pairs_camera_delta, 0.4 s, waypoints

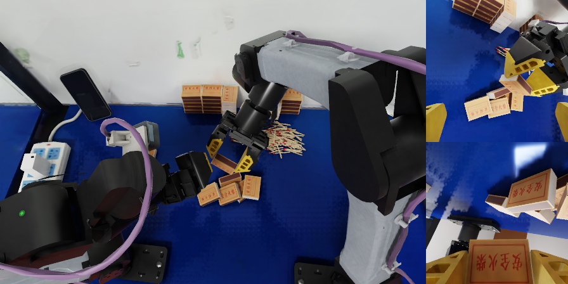R 28 38 568, -44 79 43, 87 50 -2, 48. L -60 47 490, 45 -28 85, 82 -26 -52, 92. Camera 619, -7 -46 -89

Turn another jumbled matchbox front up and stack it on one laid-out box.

R: position x=+17 y=-1 z=-63 rotation rx=-27.8 ry=+3.7 rz=+35.7 grip=-7 | L: position x=+65 y=+12 z=-37 rotation rx=-6.4 ry=+23.9 rz=-21.8
